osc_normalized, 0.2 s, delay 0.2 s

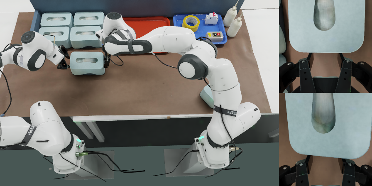R 450 197 54, -16 24 -96, 99 1 -16, 52. L 455 419 64, 22 -24 -95, -97 1 -23, 54. Camera -292 11 1175, 43 -1 -90, -2 -100 0

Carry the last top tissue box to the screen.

[0.008, -0.020, -0.031, -0.013, -0.001, 0.002, -0.19, -0.007, 0.006, -0.034, 0.007, 0.002, 0.001, -0.22]
